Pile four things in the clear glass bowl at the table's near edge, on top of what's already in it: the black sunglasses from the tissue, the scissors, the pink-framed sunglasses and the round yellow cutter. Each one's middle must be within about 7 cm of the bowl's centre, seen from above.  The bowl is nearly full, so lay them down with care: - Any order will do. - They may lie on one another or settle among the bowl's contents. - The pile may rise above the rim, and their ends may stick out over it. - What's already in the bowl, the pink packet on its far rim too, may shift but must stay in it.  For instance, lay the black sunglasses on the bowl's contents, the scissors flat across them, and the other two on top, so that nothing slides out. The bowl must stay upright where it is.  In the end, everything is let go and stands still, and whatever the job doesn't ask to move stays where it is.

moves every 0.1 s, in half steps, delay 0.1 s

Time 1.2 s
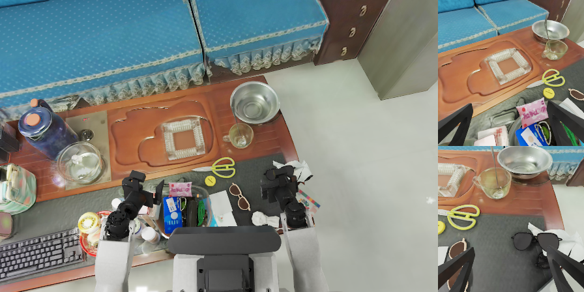C566 R543787350478558578596499527089e570778203 L432759340525551582596500471090e412771194

R484512504483484491500 L443462461488530507500e356418486
R480514505482482492500 L433474455486530508500e358402473
R492506507490490494500 L449484467490522506500e395420477
R493512504486486492500e703438596 L447486468491522505500e400410474
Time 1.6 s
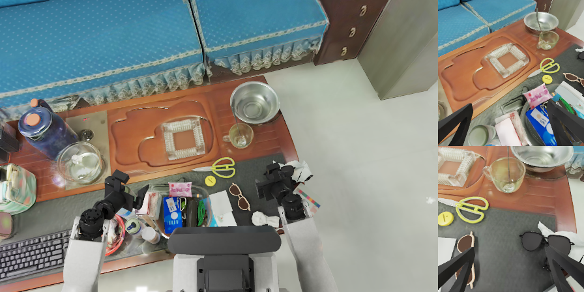C566 R538788351473566570593500536089e581778212 L422752334535557575590502456090e390760193

R492518502481482488500e710424621 L444490463491524505500
R483520503477478488500e714406647 L436494461490524506500
R489518502479480487500e684410636 L456500472491514505500
R489522504477474483500e674400651 L457498474491514505500
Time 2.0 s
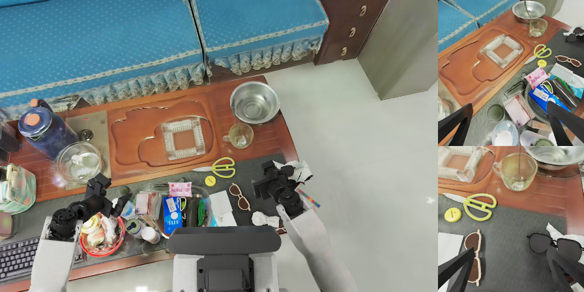C566 R533789351469570565591501542089e600773223 L410749328543562565582502443090e374743188

R483524507477468481500e659392665 L452492465492522502500
R489522509480470481500e631400648 L449492472493516504500
R482518513485464481492e612400650 L462502482493510504500
R475518517487456482492e592402652 L478498482494510501500e502502499
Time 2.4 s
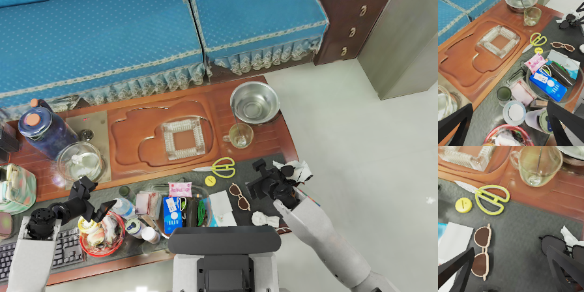C566 R527792351464576554584502554087e615764239 L401748322549566557576500435090e368734185

R462518517490450483492e574404653 L485496490498506501500e513520502
R451518519493444483500e558404658 L486494503
R445516520493438483495e543404664 L497494502
R439518521495434482500e531404671 L498496501
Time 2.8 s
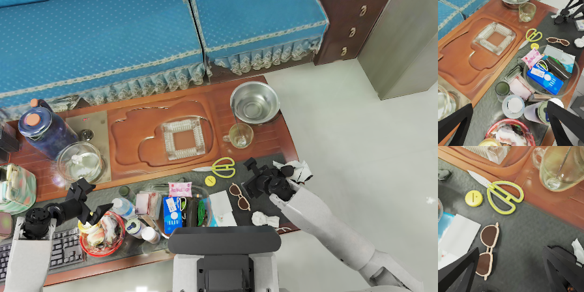C566 R521794351459579544574501568077e623757254 L399748320550568554573500432090e369735186

R434518526496428481494e518402676 L500496500e516524507
R430518526495424480500e506400683 L500496500e518528508
R424520528495420480495e491398690 L499494505
R419522528495414480500e478396695 L499496503
